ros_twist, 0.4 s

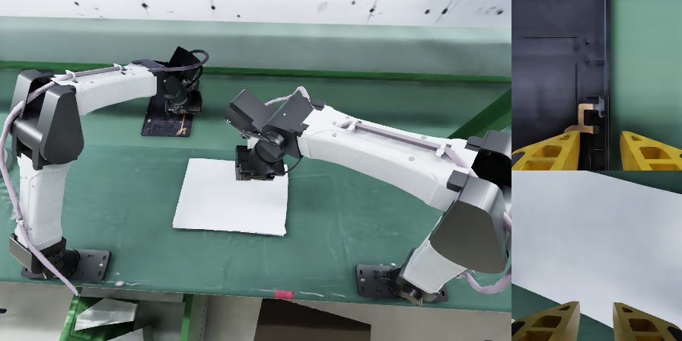R 214 -35 116, 1 32 -95, 17 -93 -32, 21. L 492 175 6, 40 2 -91, 1 -100 -1, 25. Camera -18 -70 653, 41 3 -91, 5 -100 -1

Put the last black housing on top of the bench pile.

right_twist: {linear: {x: -0.017, y: -0.261, z: 0.029}, angular: {x: -0.23, y: -0.20, z: 0.37}}
right_gripper: {position: 0.021}
left_twist: {linear: {x: 0.001, y: 0.000, z: 0.000}, angular: {x: 0.00, y: 0.00, z: 0.00}}
left_gripper: {position: 0.026}
